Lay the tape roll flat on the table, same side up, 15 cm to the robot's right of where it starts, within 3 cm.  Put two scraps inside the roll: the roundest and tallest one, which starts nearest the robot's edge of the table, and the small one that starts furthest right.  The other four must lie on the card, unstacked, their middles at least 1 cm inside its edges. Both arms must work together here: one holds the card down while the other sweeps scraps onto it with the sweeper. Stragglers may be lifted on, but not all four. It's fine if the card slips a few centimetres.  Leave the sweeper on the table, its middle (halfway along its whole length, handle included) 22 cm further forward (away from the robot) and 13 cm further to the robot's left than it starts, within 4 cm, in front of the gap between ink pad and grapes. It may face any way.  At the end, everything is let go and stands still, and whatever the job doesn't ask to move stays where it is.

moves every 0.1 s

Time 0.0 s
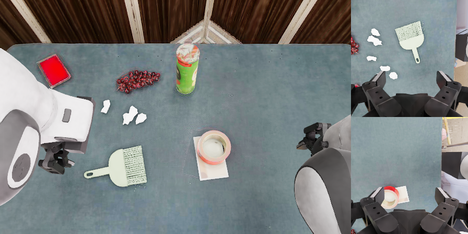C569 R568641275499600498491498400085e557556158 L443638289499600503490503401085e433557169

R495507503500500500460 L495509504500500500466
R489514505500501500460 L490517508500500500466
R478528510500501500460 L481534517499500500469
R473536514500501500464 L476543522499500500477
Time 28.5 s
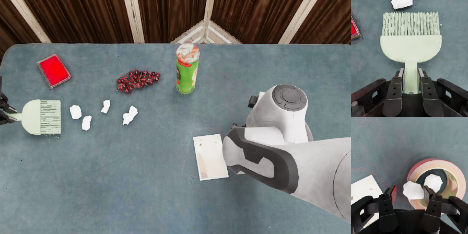C569 R556702307500600500595500467046e559556227 L370691326514599502518499402021e420562246

R499511501
R499510501
R501506500500500500512
R504503499500500500512
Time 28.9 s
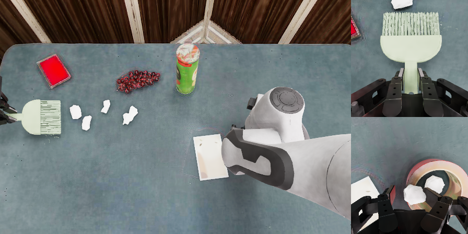C569 R557705307500600500594499467054e558557230 L370691326514599502518499402021e420562246

R505501498500500500508
R506500498
R503499499
hold
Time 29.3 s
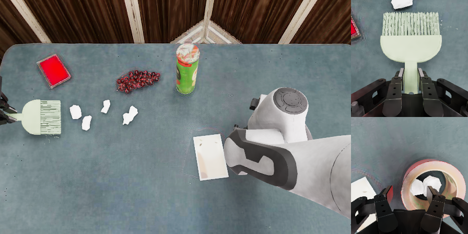C569 R558705306501600500594499467058e559557229 L370691326514599502518499402021e420562246

hold
hold
hold
R500491500
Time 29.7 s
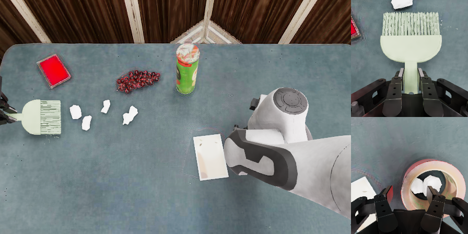C569 R558705306501600500594499467058e559556228 L370691326514599502518499402021e420562246

R500482500
R499464498
R498454495
R481467477500499508500
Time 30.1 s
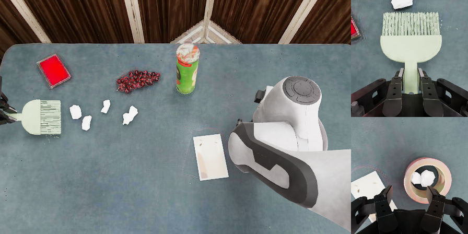C569 R558692306500600500595500468058e560552218 L370691326514599502518499402021e420562246

R465487460500499515500
R457509452501499519460
R460512457501499518460
R472526473501499518460
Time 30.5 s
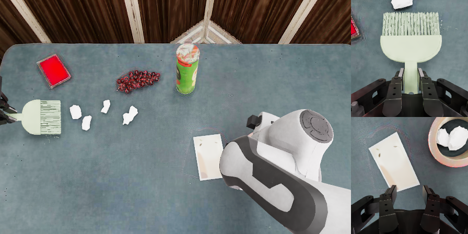C569 R540692286474596499592525469040e559550207 L370691326514599502518499402021e420562246

R484539485501499517460
R497537499501500511464
R498526504501500507473
R497506505502500503482
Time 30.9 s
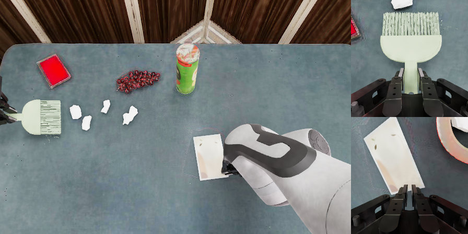C569 R538704284460592500588538470008e557553219 L370691326514599502518499402021e420562246

R499502500501500501492
hold
hold
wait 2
R500505500
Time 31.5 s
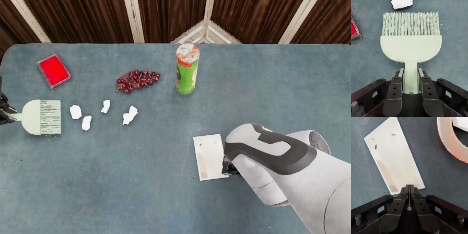C569 R538705284460591501587539471001e556553220 L370691326514599502518499402021e420562246

R501509500
R501513500
R501513502
R500509502 L502507500
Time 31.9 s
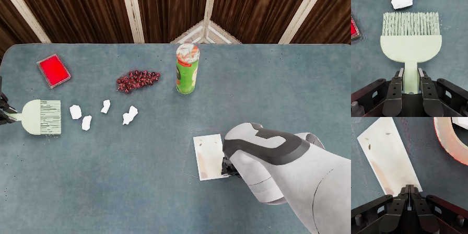C569 R538709284460592500587539470001e555555224 L370691326514599502518499402021e420562247

R500506501 L503514501
R500503500 L503517501
R500503501 L503515501
R501504501 L501507501
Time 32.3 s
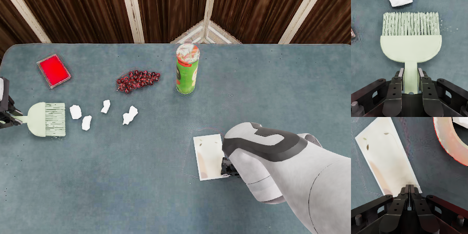C569 R538710284460591501587539470001e555555225 L371697326514599501518499402021e419564249

R501504501 L500503501
R500503500 L506501503500502500490
L513501505500503500490
L526500508500504501490
